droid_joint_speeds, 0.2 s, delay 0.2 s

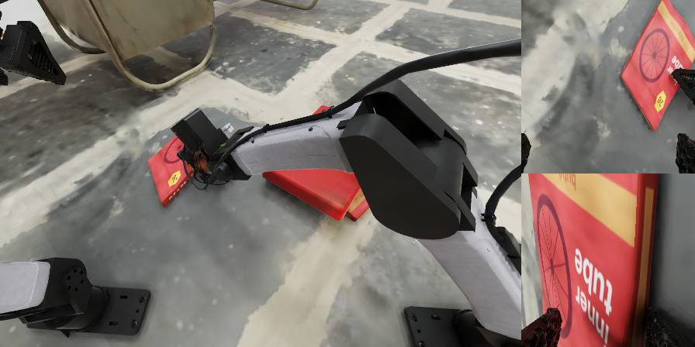R joints 61 141 104 -4 10 88, 338 214 33, 52 56 -65, -30 -59 -75, 56. L joints 13 77 98 -85 5 11, 271 381 304, 44 2 -90, 2 -100 -1, 94. Camera -17 7 462, 60 6 -80, 6 -100 -3

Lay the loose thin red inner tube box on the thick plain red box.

[0.00, -0.02, -0.11, 0.09, 0.00, 0.00, 0.48, 0.00, 0.00, 0.00, 0.00, 0.00, 0.00, 0.00]
